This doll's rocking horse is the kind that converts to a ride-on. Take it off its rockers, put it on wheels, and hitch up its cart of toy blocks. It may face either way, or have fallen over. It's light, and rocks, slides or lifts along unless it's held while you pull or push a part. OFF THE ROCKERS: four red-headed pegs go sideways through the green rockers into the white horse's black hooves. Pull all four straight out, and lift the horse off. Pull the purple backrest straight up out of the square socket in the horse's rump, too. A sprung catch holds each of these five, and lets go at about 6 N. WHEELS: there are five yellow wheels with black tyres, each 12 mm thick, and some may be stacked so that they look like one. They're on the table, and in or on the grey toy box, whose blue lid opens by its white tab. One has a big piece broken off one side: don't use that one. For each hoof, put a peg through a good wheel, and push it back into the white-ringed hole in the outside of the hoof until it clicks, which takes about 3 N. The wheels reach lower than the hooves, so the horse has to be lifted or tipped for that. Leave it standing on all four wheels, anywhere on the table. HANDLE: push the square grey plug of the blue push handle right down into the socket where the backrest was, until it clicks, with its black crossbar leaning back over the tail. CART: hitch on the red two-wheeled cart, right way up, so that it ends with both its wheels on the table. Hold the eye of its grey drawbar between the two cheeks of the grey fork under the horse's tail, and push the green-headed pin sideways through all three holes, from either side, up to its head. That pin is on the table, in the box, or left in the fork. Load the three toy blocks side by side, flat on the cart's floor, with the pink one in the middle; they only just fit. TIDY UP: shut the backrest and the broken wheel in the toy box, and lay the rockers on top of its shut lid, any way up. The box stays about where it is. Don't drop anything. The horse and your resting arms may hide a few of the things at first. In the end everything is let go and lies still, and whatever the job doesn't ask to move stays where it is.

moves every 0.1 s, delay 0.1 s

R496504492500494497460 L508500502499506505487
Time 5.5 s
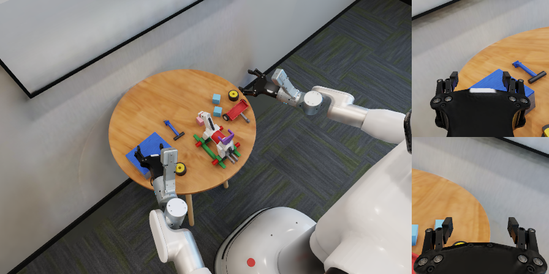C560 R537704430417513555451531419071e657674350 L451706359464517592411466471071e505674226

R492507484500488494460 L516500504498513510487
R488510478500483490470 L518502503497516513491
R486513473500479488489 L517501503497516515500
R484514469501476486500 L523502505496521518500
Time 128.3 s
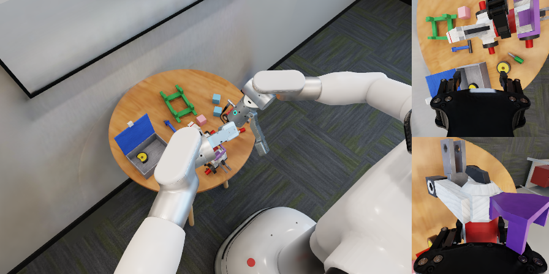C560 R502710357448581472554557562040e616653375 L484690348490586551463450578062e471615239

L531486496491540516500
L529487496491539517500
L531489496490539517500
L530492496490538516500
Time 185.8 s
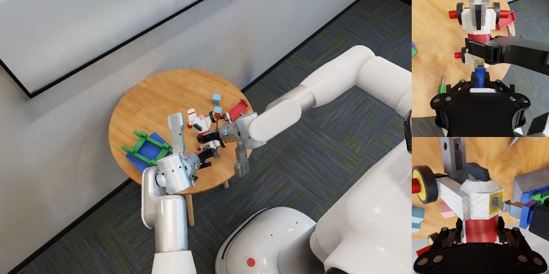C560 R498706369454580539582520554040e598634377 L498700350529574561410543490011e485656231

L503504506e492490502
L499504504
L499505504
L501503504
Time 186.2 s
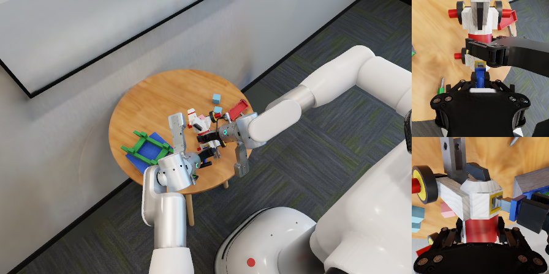C560 R498706369454580539582520554040e598634377 L499702352529574561410543490011e483653232

L503504504
L503505505e496495503
L503505504e495493503
L502504503
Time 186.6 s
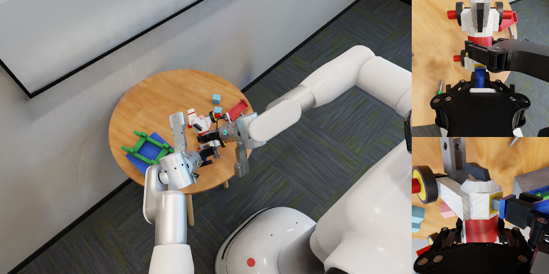C560 R498706369454580539582520554040e598634377 L499704354529574561410543490011e483653234

L502505504
L502504503
L503504504
L503505505
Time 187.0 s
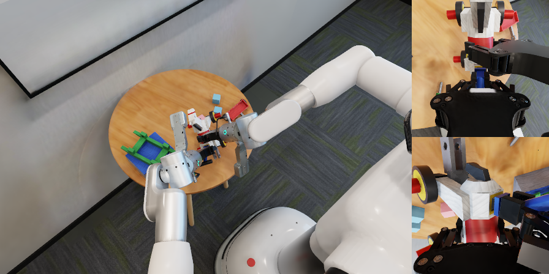C560 R498706369454580539582520554040e598634377 L500705355528574561410543490011e482653235

L503504503e498497502
L502502501e497496500
R499499498
R499499498
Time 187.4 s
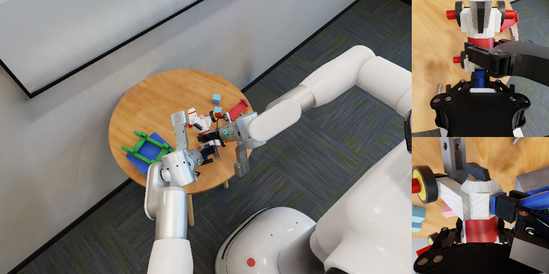C560 R498707369454580540582520554040e598634377 L500706356528574561410543490011e482652236

R499499498 L501502500
R499499498
R499499498
R499499498
R499499498 L501502500500500500514
R499499498 L501502500500500500511
L501501500500500500509
hold
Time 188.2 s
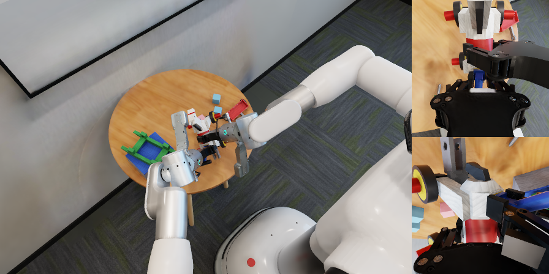C560 R498706368454580539581521554040e598634377 L500706356529574561410543490020e482652236

hold
hold
L497492493
L494484486
R503497501496499500490 L489471480500498499536
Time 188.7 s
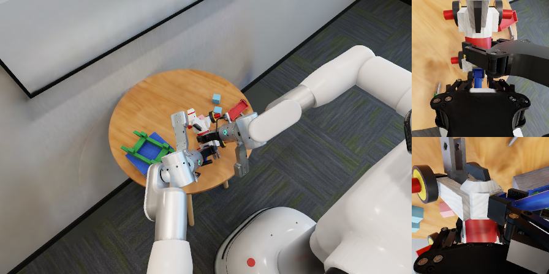C560 R498706368454580539581521554040e598633377 L500704354529573561411544490021e481651234

R504493501492497501490e513488510 L488462477499497497536
R506489502486493503490e527487516 L490462481496487487525
R509488503482489503490 L493465485493478478507
R512494504478489503490 L495485487493479478500e499486483
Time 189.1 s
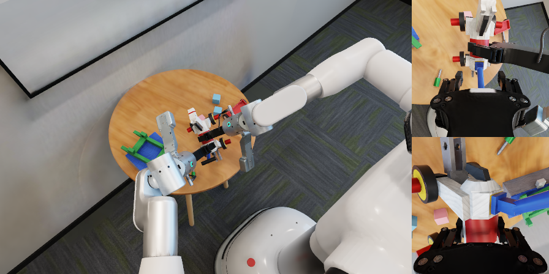C560 R499704366449583521576532557040e605631381 L497690347532572562421556476057e480645227

R512499503476489504490 L494502488494482481500e500488483
R513507503476490503490 L495513490495488487500
R513511503477490502490 L497516493497492492500
R511518502479491502490 L500511496498496496500
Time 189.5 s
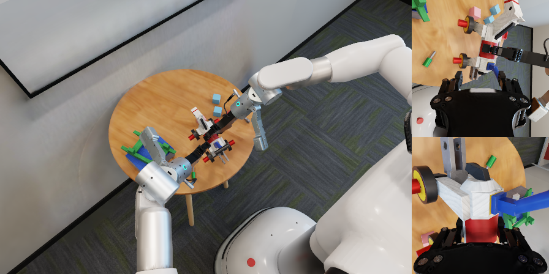C560 R503703365444581482562555555040e617632384 L496689343535568564444570456057e480642222

R510524503480492502490 L500505497
R509528502485494501490
R506528501489496501490
R504522498493497500490
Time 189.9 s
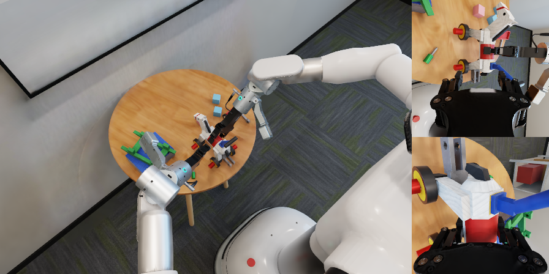C560 R506711365444571457553571547040e618637383 L496691342535568564446571454057e480643221

R503519499497499499490
R501510498
R502505497 Le502505500
R502502498 Le502505500
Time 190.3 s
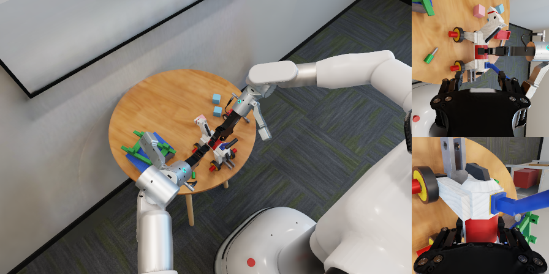C560 R507716365445569453552572545040e615641381 L495691342535568564446570454057e480643221

R502502499
R502502498
R502502498
R502502498
R502502498
R502502498
R502502499
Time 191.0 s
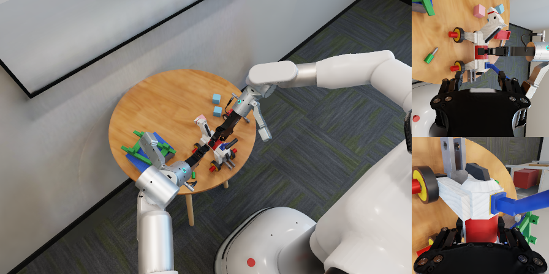C560 R507716365445569453552572545040e615641381 L495691342535568564446571454057e481644221

hold
hold
hold
hold
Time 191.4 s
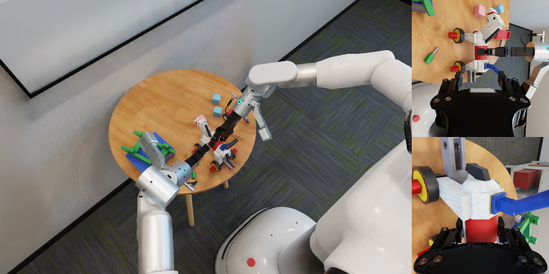C560 R507716365445569452552573545040e615641381 L495691342535568564446571454057e481644221

hold
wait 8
R500500500500501500514 L504508508
R500500500500501500512 L508516516
R506492506500500500510 L516528528
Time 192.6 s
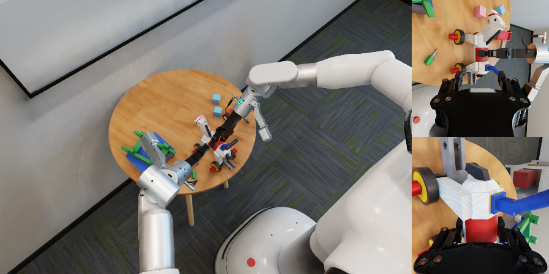C560 R507716365445569453553573544045e616640381 L496694344534569564446570454057e481646223

R512484511 L520537536501499499500
R515486524501511496500 L522534535
R515492531501522492500 L519529529
R516501532501529489500 L513520521
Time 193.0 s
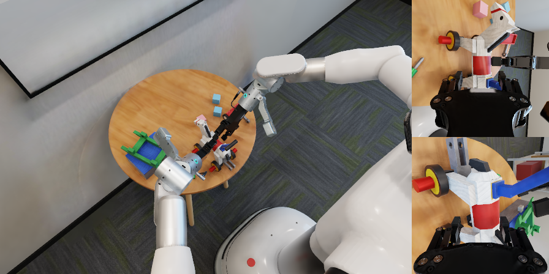C560 R512713371443571459561570537051e622638383 L502707356534568565446570454057e484655234

R515505531501533488500 L509512515
R515507529500534488500 L503504509
R515509529499534488500 L501500504
R515509529499535487500 L500498502
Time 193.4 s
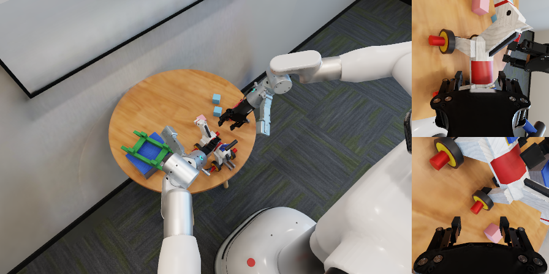C560 R519716386443582488582557500051e631636385 L506712361534568565447571453057e487659239

R514509529500535487500 L500498501
R512508527500533488500 L500498501
R511507525499532489500 L500498501
R508505521499525491500 L500498501
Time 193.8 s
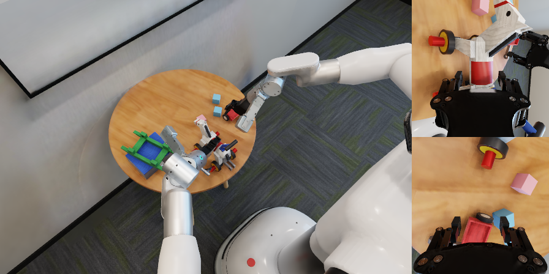C560 R526720399461591513580541456051e629638384 L506712361534568565447571453057e487659239

R505504515499519493500 L500498501
R504503513500516495500
R503501512500514495500
R501500506500507497500
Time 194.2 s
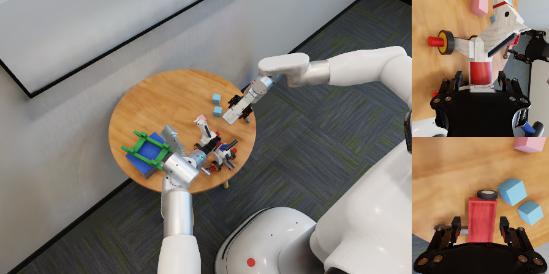C560 R530723406476595522568533434051e622639383 L506712361534568565447571454057e486659239

R497498502
R498498500
R498498500
R498498500
R498498500
R498498500
R498498500
hold
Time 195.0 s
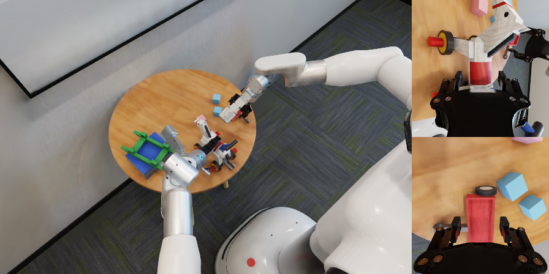C560 R529723407478595522566531432051e620639383 L506712361534568565447571454057e486659239

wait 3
R499505501 L501504504
R498511502 L503508508
R497515502 L505511510
R497516502 L506511510
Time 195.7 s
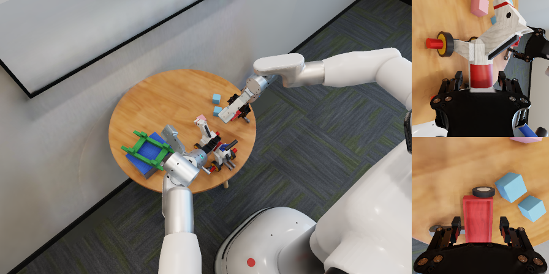C560 R529725408478595523566532432051e619640382 L506714363534568565447571454057e487660241

R498513502 L505509508
R499511501 L504507507
R499507500499500500460 L502503504499500500460
R500503499499500500460 L501501502499500500460
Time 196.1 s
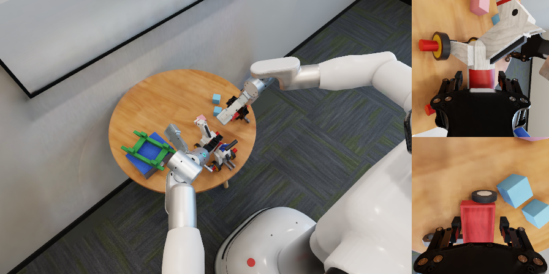C560 R528729409478595523566532432045e617642381 L508717366534568565447571454052e488661244

R500501499500500500461 L501500501500500500460
R500501498500500500462 L501501500500500500460
R500501498500500500462 L500501500500500500460
R500501498500499500462 L501501500500500500460
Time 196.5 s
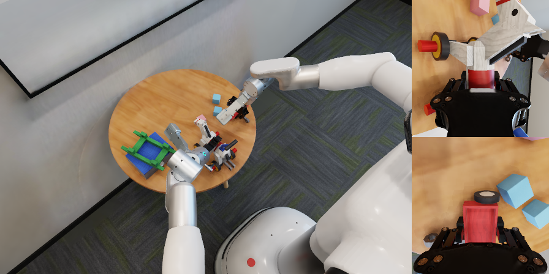C560 R528729409478595523565532431039e617642381 L508717366534568565447571453040e488661244

R500491498 L499492501500499500490
R501480499 L497484502500498500490
R500477498508493503490 L481477514501488500490
R500480495516487506490 L466473525501480501490
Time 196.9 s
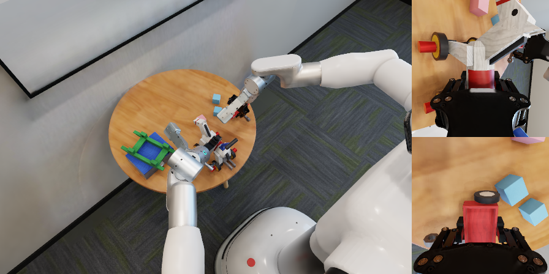C560 R527724409477594524567534434039e619640382 L506714367531569565449570450040e488661245

R503489486521481507490 L463484529502478500490
R504493484525478508490 L466496530502478500490
R506497481525478507490 L475512520500483500490
R507498480525478507490 L486517514501490499490
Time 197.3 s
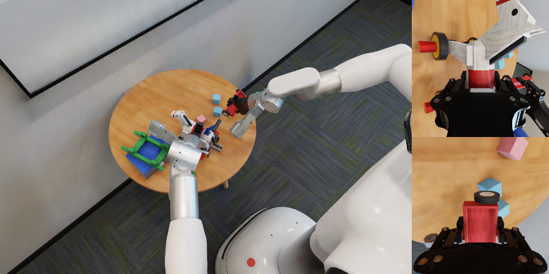C560 R526717406457578546575559469039e629638384 L491711377508569572466570437040e490663249

R507500480524474506490 L494516508501495499490
R508504479522471503490 L499515502
R508505481521470502490 L502507502
R507504483520469502490 L501503501
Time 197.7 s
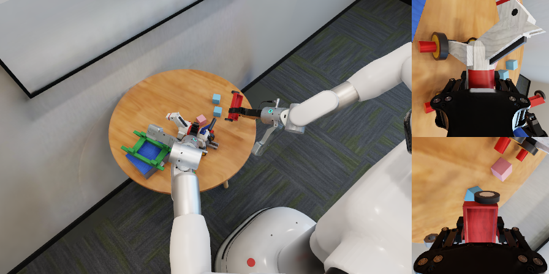C560 R526715399431555548570568523039e638637384 L488716380504568573471571436040e492665252

R508505485520470502490
R508505487521470502490
R508505486521470501490
R507504488521470501490
